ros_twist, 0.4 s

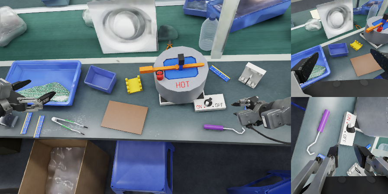R 450 -179 136, 41 35 -84, 79 32 52, 34. L 427 450 331, 77 -32 -56, -38 -92 0, 100. Camera 141 34 850, 44 15 -89, 8 -99 -12

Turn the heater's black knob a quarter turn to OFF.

right_twist: {linear: {x: 0.070, y: 0.063, z: -0.040}, angular: {x: -0.31, y: 0.02, z: 0.44}}
right_gripper: {position: 0.034}
left_twist: {linear: {x: 0.000, y: 0.000, z: 0.000}, angular: {x: 0.00, y: 0.00, z: 0.00}}
left_gripper: {position: 0.100}
